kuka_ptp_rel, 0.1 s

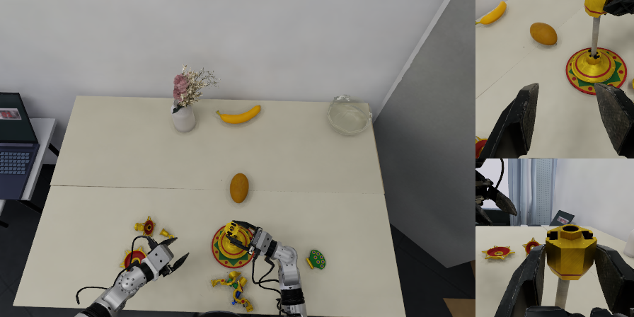R joints -29 -12 2 5 18 3 59, 327 -3 163, 38 91 15, 91 -40 13, 38. L joints -20 114 -39 -33 -77 -12 -12, 271 142 166, 65 -61 -45, -73 -66 -16, 48. Camera 72 -42 1107, 46 3 -89, 3 -100 -2

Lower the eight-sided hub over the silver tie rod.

R: PTP_REL {A1 -0.27, A2 0.43, A3 -0.01, A4 1.49, A5 0.01, A6 -2.33, A7 0.36}
R: GRIP(0.0)
L: GRIP(48.6)
